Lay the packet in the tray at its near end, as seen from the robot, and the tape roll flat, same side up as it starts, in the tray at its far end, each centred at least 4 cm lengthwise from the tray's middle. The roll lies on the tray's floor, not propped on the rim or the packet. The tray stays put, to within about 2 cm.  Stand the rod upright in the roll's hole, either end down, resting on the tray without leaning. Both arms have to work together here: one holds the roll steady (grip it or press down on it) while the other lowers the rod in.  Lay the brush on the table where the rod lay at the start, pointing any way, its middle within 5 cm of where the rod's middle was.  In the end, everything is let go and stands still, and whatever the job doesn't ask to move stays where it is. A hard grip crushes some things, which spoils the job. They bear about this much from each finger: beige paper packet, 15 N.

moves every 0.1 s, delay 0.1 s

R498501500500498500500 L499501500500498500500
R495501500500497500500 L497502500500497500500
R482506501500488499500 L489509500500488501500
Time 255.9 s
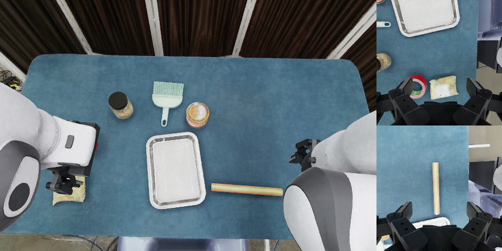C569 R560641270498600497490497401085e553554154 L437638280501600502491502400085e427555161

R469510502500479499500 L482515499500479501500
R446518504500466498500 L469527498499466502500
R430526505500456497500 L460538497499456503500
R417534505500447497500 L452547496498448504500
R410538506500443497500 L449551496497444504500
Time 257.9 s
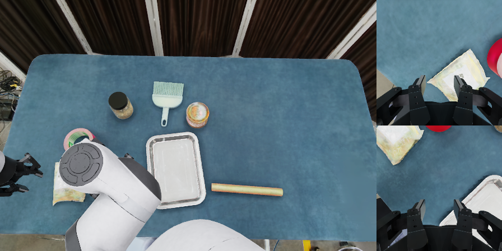C569 R445676277490599508556499583046e531554212 L378687277511599492556501583046e422547209

R410538512500446502500 L499504503499446496500
R426537511499456501500 L500506501500456497500
R441535510498465501500 L499510500500465497500
R463532508498478500500 L500516498500477498500
R478529507499487499500 L501522496499486499500
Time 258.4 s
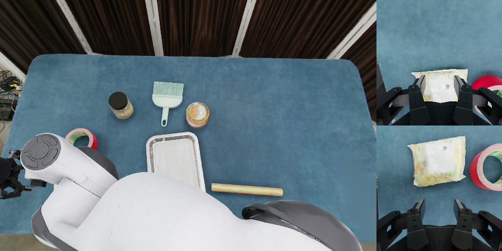C569 R416689280484599500499499600046e517568230 L377688279517599501499499600046e420548211

R489523504499493499500 L502523495499492499500
R494517501499495499500 L502521496499495499500
R496511500500496499500 L502516496499496499500
R496507500500496499500 L502511497500497499500
R496506500500497499500 L502507498
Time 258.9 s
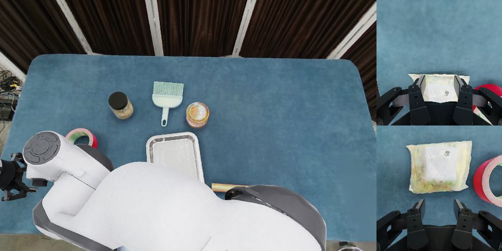C569 R414694281484599499494500600046e514573234 L377693279517599501494500600046e418548213

R496506500 L502505498
R496506500 L502505498
R496506500 L502505497
R497506499 L502505497
R497505499 L502505497
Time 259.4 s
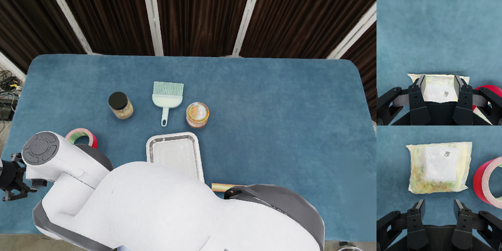C569 R414694281485599499493500600046e514574234 L377694279517598502492500600046e418549214

R498503500 L501503498
hold
hold
R501498500
R502498500
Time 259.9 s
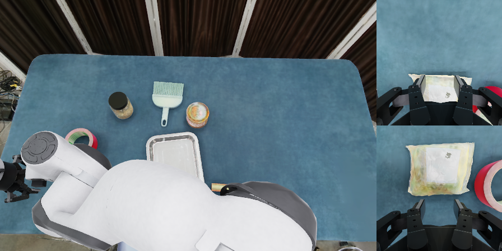C569 R413695281485599498492500600046e513575235 L378695278518598502491500600046e417549214

R502499499
R502499499
R502499499
R502499500
R502499500
R503501499 L500502500
R503503498 L501504499
R504514497 L503515497
R505524496500499500500 L506525494499500499500
R504532496 L507534495
R502538498501499501500 L506538497499501499500
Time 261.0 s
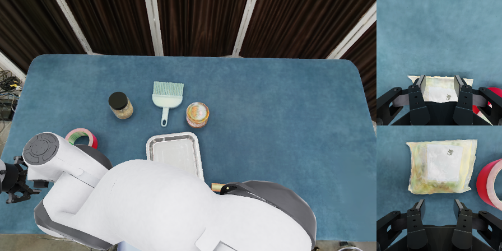C569 R414699280487599498491501600046e513577236 L378699277518598502491499600046e415550217

R499535500 L504534501
R497531502 L503529504
R496522503 L503520506
R495514504502502501500 L502513508
R495509505503502501500 L501508509
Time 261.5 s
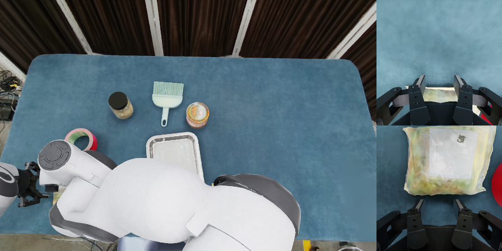C569 R415709279486599497489502599046e511581239 L379708276518598501492500600046e411553224

R494507505503502501500 L500506510
R494507505503502501500 L500505509
R494509505502502501500 L500506509
R493510505502502501500 L500507508
R493510505502502502500 L500508508
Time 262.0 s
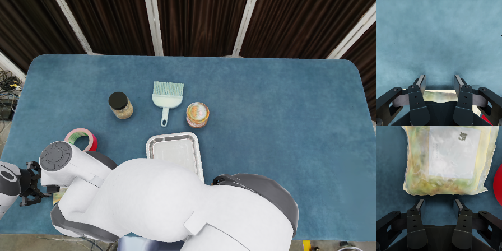C569 R415709279487599497489502599046e511581239 L379709276518598501492500600046e410554225

R493509505503502502500 L500507508
R494508505503502501500 L500507508
R495504505502503501500 L498503506
R496500505501503501500 L496499504500499500500
R496500505501503501500 L496499504
R496501505501503501500 L496499504
R497501504501503501500 L496499504
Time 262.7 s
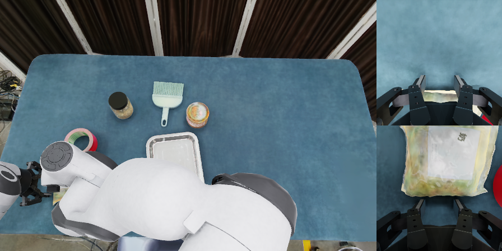C569 R415710279486599497489501599046e511582239 L379710276518598501492500600046e410554226

R497502504501503501500 L496499504
R497502504501503501500 L496499504
R497502504501503501500 L496499504
R497502503501503501500 L496499504
R497502502 L496499504
R497502500 L496499504
R497502499 L496499504
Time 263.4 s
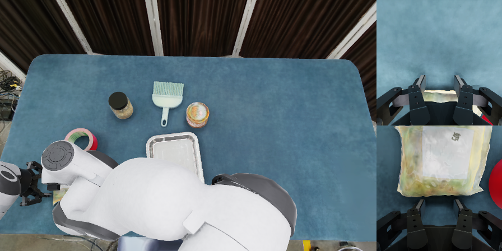C569 R415710281485599499491500600046e510582239 L379710276518598501492500600046e410554226

R498501499 L496499504
L496499504
L496499504
L496499504
L496499504
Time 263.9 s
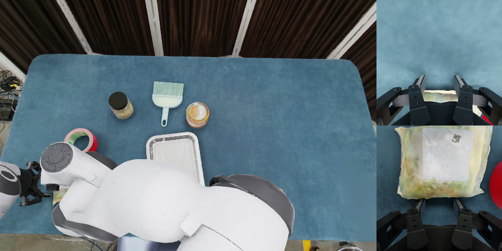C569 R414710280485599499491500600046e510582239 L379710276518598501492500600046e410554226

L496499504
L496499504
R499500499 L496499504
L497499504
R496499499 L499498504
R494499499 L502498505
R490499498 L506498505
R488499497 L511499504
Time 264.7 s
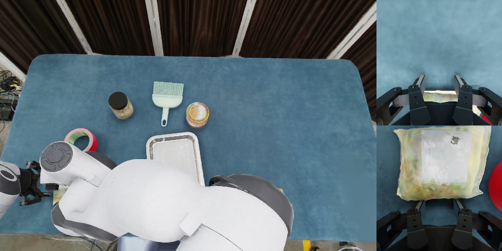C569 R413710281485599499492500600046e509583239 L379709277517598502492500600046e410554226

R487500497 L515499503
R488500498 L518499503
R491500498 L517500502
R493500499 L516500500
R495500499 L514500499
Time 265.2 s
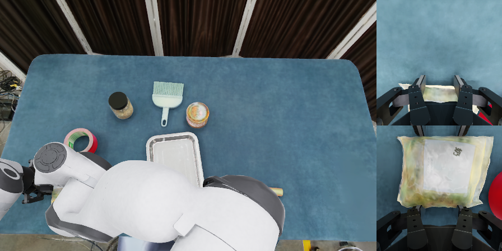C569 R409710280484599499491500600046e508584239 L380709278517598502492499600046e410554226

R495500498 L514500498
R496498497 L514498498
R496496497 L514496498
R496486497 L514488498
R496477497 L514479498
R496465497 L514467498
R497453495 L515458496
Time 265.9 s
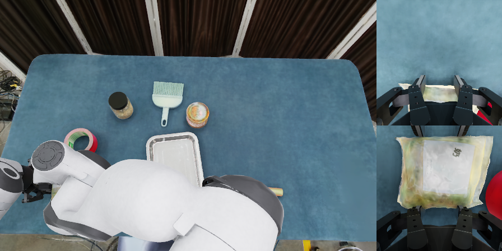C569 R409709282485599499491500600046e508584239 L380707279517599503491498600046e412553224

R498450493 L516457493
R499451491 L517461491
R500466490 L518474490
R500481489 L518487489497500499500
R500491488 L519496489496500499500
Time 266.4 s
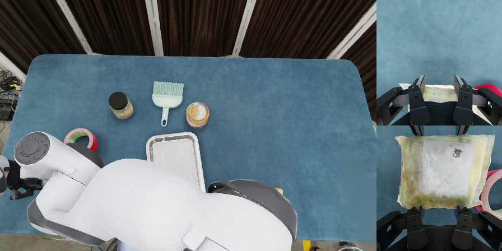C569 R408697283485599500492499600046e510579236 L379695281517598505491496600046e417549216

R500496488 L519501489496500499500
R500495489 L518501490496501499500
R499494490 L517500491496501499500
R498493491 L516500491496501499500
R498493491 L516500492496500499500
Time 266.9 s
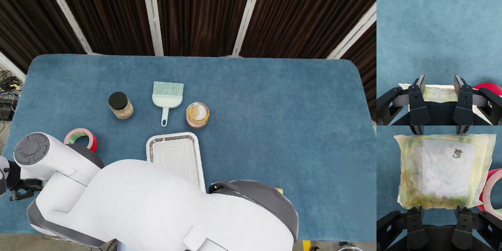C569 R409698282486599500492499600046e510579236 L380695280516599504491497600046e418549214

R498492491 L515499492497500499500
R496491492 L514498493
R495490493 L512498494
R494489493 L511498495
R494489493 L511498495
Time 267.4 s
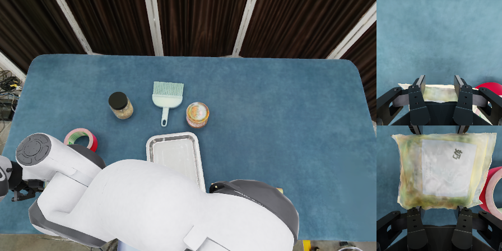C569 R410699281487599499492500600046e511578236 L381696279516599503491498600046e419549214

R494489493 L511498495
R494489493 L511498495
R494489493 L511498495
R494489493 L511498495
R494489493 L511498495
R494489493 L511498495
R494489493 L511498495
R494489494 L511498495
R496488493 L513499495
R498486492 L515499495498500498500
R508481490 L526500497499502496500
R518476489 L538501498499503494500
R533474489501505503500 L551501503499507490500
R545473489501510503500 L560500507500510488500
R553476490502517504500 L568499513500516487500
R558479490503523503500 L572498517500521487500
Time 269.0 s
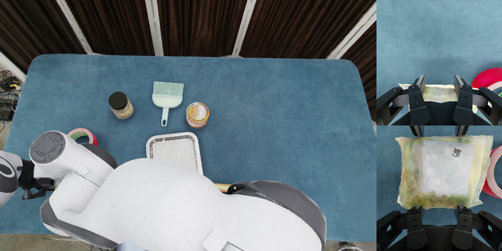C569 R422696281487599498499502600046e517572234 L394697281524597501499499600046e421549215

R558483489503528503500 L575498519499527489500
R558485489503530503500 L576498521498530491500
R556487491503531504500 L578500520498532493500
R554488492504532504500 L578503519497533494500
R551487492504532504500 L578505517497533495500
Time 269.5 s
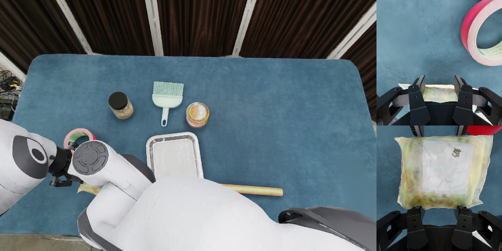C569 R445696278488599503534501594046e526561226 L418695288528596491534498594046e425549218

R548487493504531504500 L578507515496533496500
R546485494504531504500 L578508514496532496500
R544485496504530504500 L578508514495532496500
R542486497505530504500 L579510513495531496500
R541487499505529504500 L580511513495531496500
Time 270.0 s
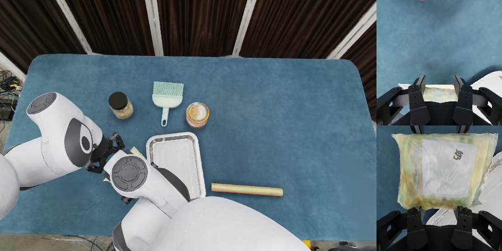C569 R465697275491599507568501574046e532555218 L445694294522596481568499574046e429551224

R541490501505528503500 L581515513495531496500
R541492503506528503500 L582518512494530496500
R540496506506528503500 L581521511495530496500
R538498508506529503500 L580523510495531497500
R530499509505528503500 L570522506495531497500
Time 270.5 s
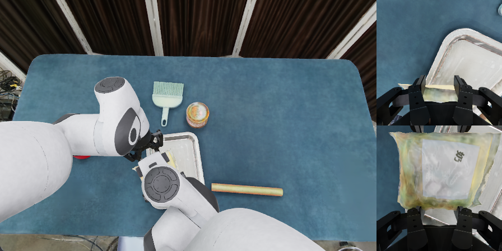C569 R482701274495599510589500546046e535553215 L469697299514595473589500546046e434555233

R522499509504528502500 L561520503496530497500
R510498510504523502500 L543517499496526498500
R500498511505518502500 L528515497496521498500
R495501510504511502500 L515515496495514498500
R493506510504507502500 L508516496495509498500
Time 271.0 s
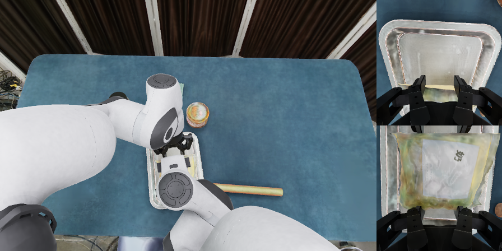C569 R491704273500599512599499514046e536553215 L487701301504596471599500513046e439561243

R494508510503503502500 L505517497496505498500
R496510510503501501500 L503518500497503498500
R497507510 L503515501498502499500
R497504511 L503513503
R497501511 L503511503
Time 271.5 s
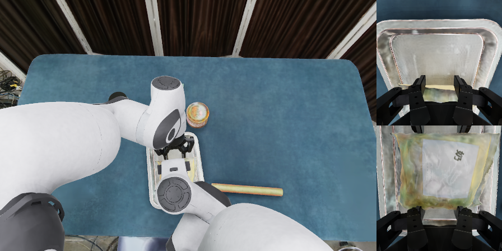C569 R490708272499599512599499512046e534554217 L487704300503595469599501510046e440563246

R497499511 L503509503
R496495514503500501500 L499507502499499499500
R495492517503500502500 L496505500499497499500
R495492517503500502500 L496505500499497499500
R496493516503500501500 L497504498
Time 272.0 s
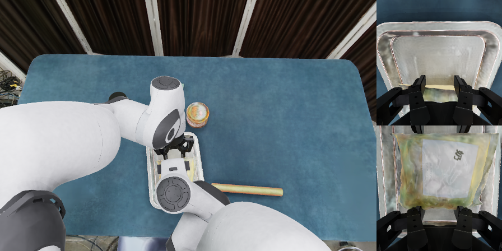C569 R489707273499599513599499512046e533555218 L486705301503595469599501511046e440563246

R497494514 L499504497
R498494513 L500504495
R498494512 L500504495
R498494512 L500504495
R499495512 L501504495
R499495512 L501504494497499499500
R499495512 L501504494497499499500
R499495511 L501504494497499499500
R499495511 L501504494497499499500
R499495511 L501504494497499499500
R499495511 L501504494497499499500
R499495511 L501504494497499499500
R499495511 L501504494497499499500
R499495511 L501504494497499499500
R499495511 L501505494497499499500
R499496511 L501505494497499499500
R499497511 L501508494497499499500
R500499511 L501511494497499499500
R500499511 L501512494
R500500511 L501511495
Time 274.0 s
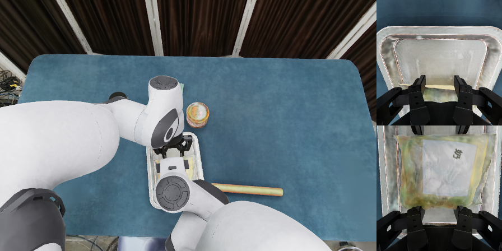C569 R489707273499599513599499512046e533555218 L486706301503595469599500512046e440564247

R501500505499501501500 L501509499
R501500499497501500500 L501506503
R502501494495501500500 L500503507
R504503488493500499500 L500500511
R504501489494499499500 L499498512
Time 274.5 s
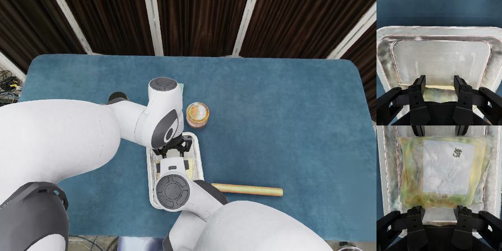C569 R488707272498599510599501510046e534555218 L486707301503595468599501512046e440565248

R505499490496498498500 L499496513
R506489492497498498500 L499495513
R507479492497498498500 L499495512
R509470492498498498500 L499496511
R511462493499498498500 L499496511
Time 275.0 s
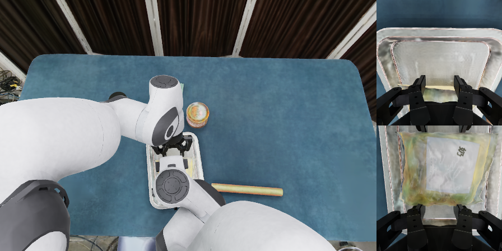C569 R487705272497600507599502510046e535554216 L486707302503594467599501512046e440565249

R524466494500498497500 L499497508
R536473493500498498500 L499497505
R555482493 L501497495
R569488492499499498500 L502498486
R574491492498503497500 L503498476
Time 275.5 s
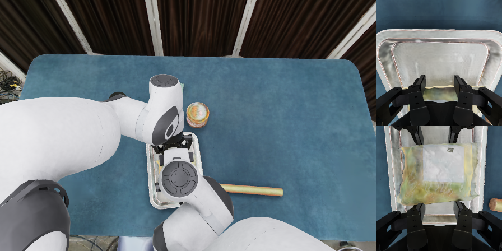C569 R495697275497600508599502511046e541550209 L486707302503594467599501512046e440565248

R572490492499506498500 L503497468
R559491490499518498500 L502495471
R547492488499529499500 L500493476503499499500
R537494487499544499510 L498492484503499499500
R532496488499556499510 L498491489
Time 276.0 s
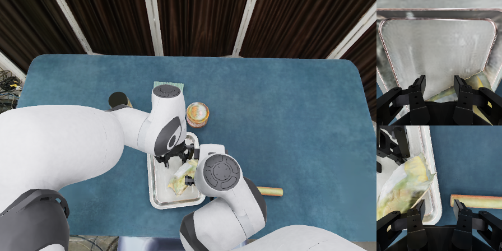C569 R514695276499600507600501490046e547548204 L487708294503594466599501511046e440564247

R530497490499563498510 L498491493
R530499491500566498500 L499491495
R530500490499567497500 L499483501
R529499490499568497500 L497475506
R525499489498563497500 L495460509
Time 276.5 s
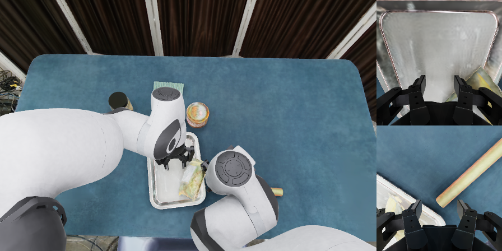C569 R523695277504600505552502414056e548548203 L487706293503594466599501512046e440561243

R521498490498558496500 L494448510501498499500
R516498490498545496500 L484448513500494499500
R512498490498534497500 L474452515499490498500
R509498489498520497500 L453467520495482497500
R508499488498511497500 L435481524492475496500
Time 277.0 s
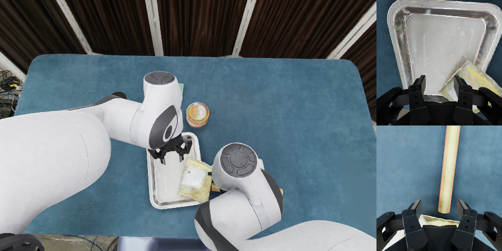C569 R527695277506600502497502400056e548548203 L483691296506593464598502521046e437557237

R507500488498506497500 L420491530490469494500
R506500488498503497500 L413497534489465492500
R506500488498502497500 L412498536489463490500
R506500488497501497500 L414500537490463489500
R506499490498501498500 L416501539491463488500
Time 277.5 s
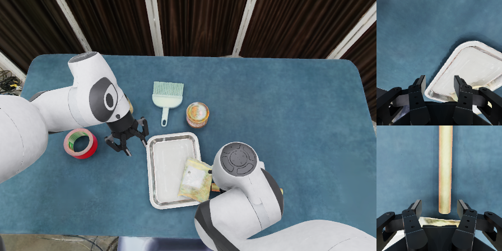C569 R527695276507600500492501400056e548548203 L453688304526587459581502558046e428557238

R505498493 L417502540491463487500
R504497495 L418502541493463486500
R503497496 L418502542494463486500
R502498496 L427502538495467487500
R501499497 L436502535496471489500
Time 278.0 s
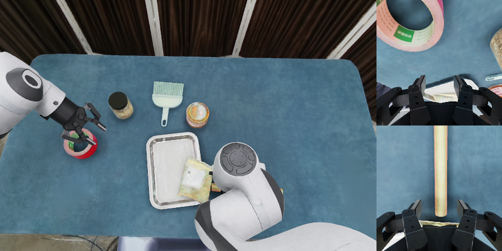C569 R529695275508600499491500400056e549547202 L418688317559576473541500591046e413564245

L456501528497480492500
L472500522498486494500
L487499517499492497500
L495498513500495498500
L497497510501497499500
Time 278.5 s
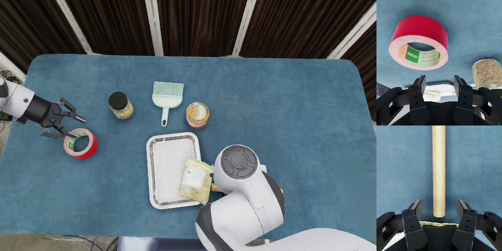C569 R529695274508600499491500400056e549547200 L407689322568571482525501597046e405569248

L497497508
L496498507
L496498507
R499501502 L496498506
L496499504
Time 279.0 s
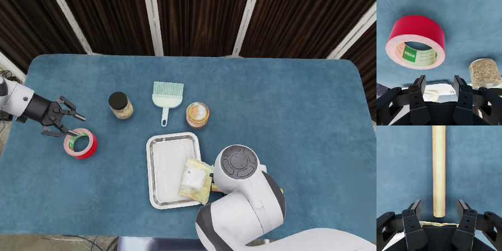C569 R529695274508600499491500400056e549547200 L407688323568571483523500597046e404570249

L497501502
L498502500
L499502499
R499501502
hold
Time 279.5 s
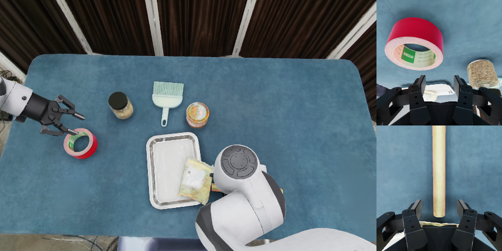C569 R529695274508600499492500400056e549547200 L406689324569571484522500597046e404570249

hold
hold
hold
R500499501500500500490 L503499499
R500498500500500500490 L505499498500501501500
R500491500500496500491 L519500491501501505500
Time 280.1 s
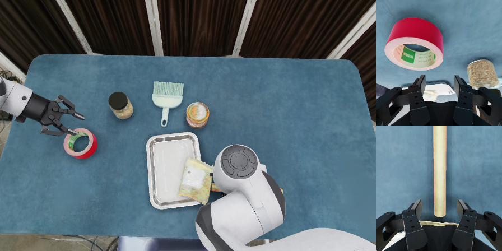C569 R529694274508600500492500400046e549547200 L406689324569571484522500597046e405569248

R500484500500492499500 L532500485502501508500
R500479499500478499500 L554501473503501515500
R501476497499465498500 L573499461504501520500
R503479495500448498500 L587496450505501524500
R505483494500437497500 L593493442507501526500
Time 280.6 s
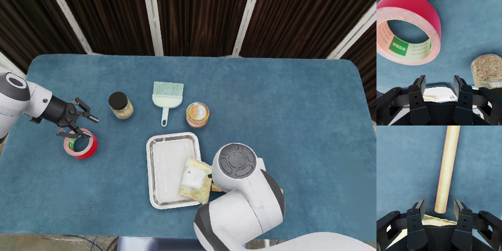C569 R527691276508600502520501402046e549547197 L424692320558580484525501597046e414563243

R506488492501429497500 L591493438508501526500
R506493490501425498500 L587493436509501526500
R505495490502423499500 L582495437509501526500
R504495489503422499500 L578497440509501526500
R503495490503421500500 L573498445509502526500
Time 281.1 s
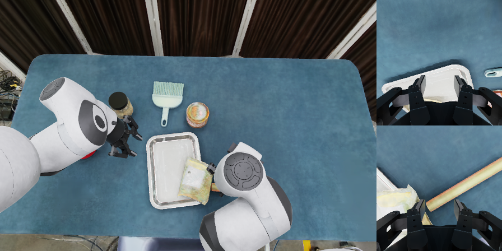C569 R528689277505599510591499458046e552546194 L463691302532594489526502597046e432551226

R502494490503419501500 L570498450509503525500
R501494490503417501500 L557498460509503521500
R500494490503415502500 L545498468509502517500
R498495489503413504500e538502492 L524501480507502511500
R496497488502412505500e539503496 L508503488506501507500
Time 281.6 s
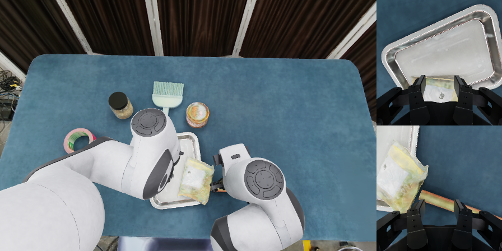C569 R530689276498599513594498534046e557546193 L488691287508600494528503596046e440549217

R494502488501419505500e534504503 L497509495505501503500
R493506487501426506500e528504509 L492515498504501502500
R492509488500443506500e520503511 L493519498503502502500
R492509489499460505500e512503511 L493520497503502501500
R492506491499476504500 L495516498503502501500
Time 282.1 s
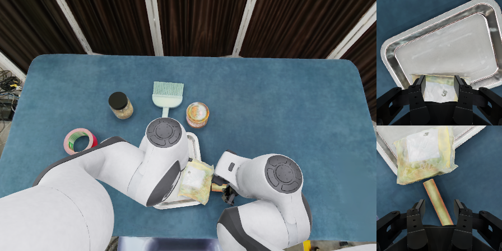C569 R530691275487599507538498592046e564547196 L489693286504600497527502596046e442550219

R493503494499488503500 L495511498503501501500
R495501496499494502500 L495507498503501501500
R496501496499497502500 L495504498503501501500
R497501497499498502500 L495502499503502501500
R497501497499498502500 L495502498503502501500
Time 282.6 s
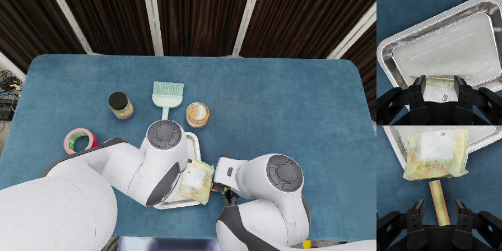C569 R529692274485599506531499595046e565547197 L489696286504600497528502596046e442551221

R498501497 L495502498
R499501497 L496502497
R500501498 L498501497
R500501498 L500499498
L501498499
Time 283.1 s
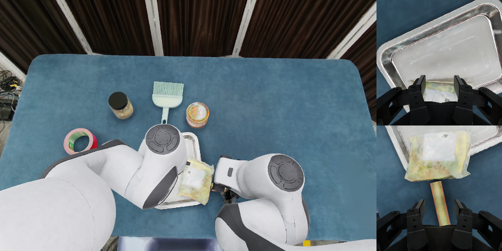C569 R529692274484599506529499596046e565547197 L488697286504600499529500596046e442551221

L501497500
L500497501
L499497501
L499497501
L499498501
hold
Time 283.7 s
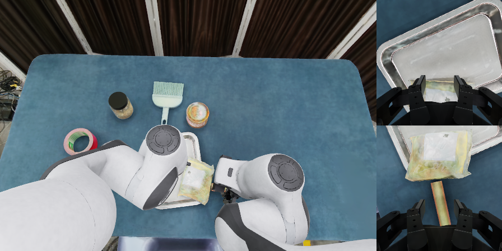C569 R529692273484599505529500596046e565547198 L488697286504600499529500596046e442551221

hold
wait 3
L500503499
L501505499500499501500
L503514501
L505522502500498501500
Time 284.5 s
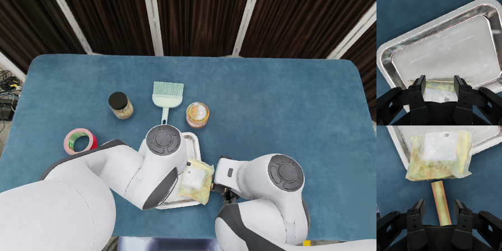C569 R529692273484599505529500596046e565547198 L488696286502600500528499596046e442551222

L508530503
L511536504
L511535505
L511531506e518517531
L510524508e518514523
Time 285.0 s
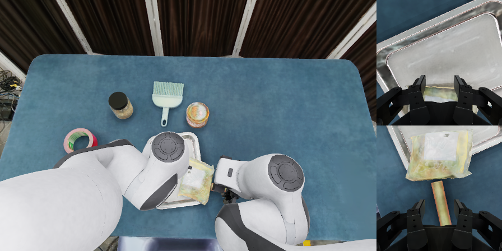C569 R529692273484599505529500596046e565547198 L488703285501600501527499596046e444553227

L510518509
L510514508
L509512508
L508511508
L508511507e514508509
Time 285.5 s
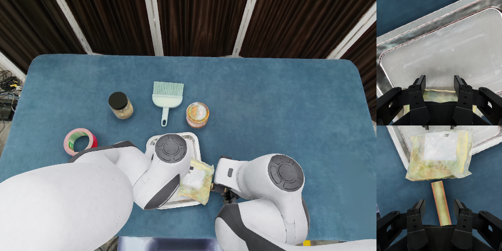C569 R529692273484599505529500596046e565547198 L489707286501600501527499596046e447555229

L511511506e516508508
L514510504
L515510504
L514510505
L512510507
